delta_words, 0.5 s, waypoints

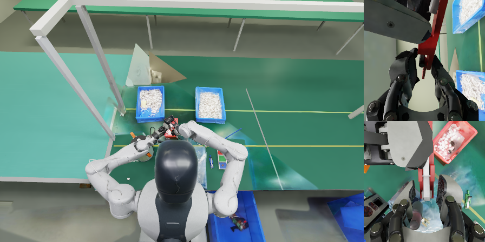R -34 1075 612, -42 81 40, 71 2 70, 36. L -78 1075 654, 71 -1 71, -3 100 5, 19. Camera 1408, 2 84 55, 100 -2 0

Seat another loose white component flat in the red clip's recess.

R right 15 down 2 near 15 tipaway 0 open 1 L tipaway 0 close 12
